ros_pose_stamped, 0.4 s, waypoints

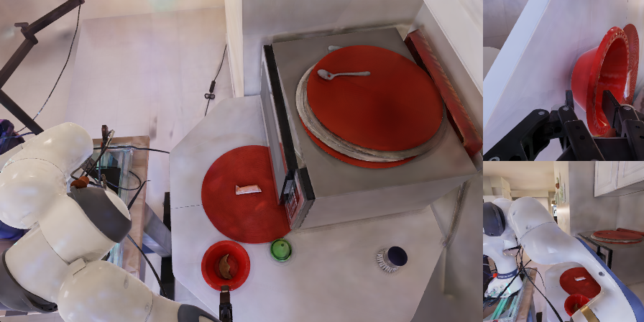R 408 -297 50, -2 81 -58, 2 58 81, 35. Camera 459 -368 1028, 3 46 -89, 100 -8 -1
pose: {position: {x: 0.4082, y: -0.2967, z: 0.0499}, orientation: {x: -0.005, y: -0.889, z: -0.458, w: 0.013}}
gripper: {position: 0.0350}

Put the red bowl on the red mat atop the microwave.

pose: {position: {x: 0.4128, y: -0.2623, z: 0.0275}, orientation: {x: 0.000, y: -0.891, z: -0.454, w: 0.001}}
gripper: {position: 0.0351}
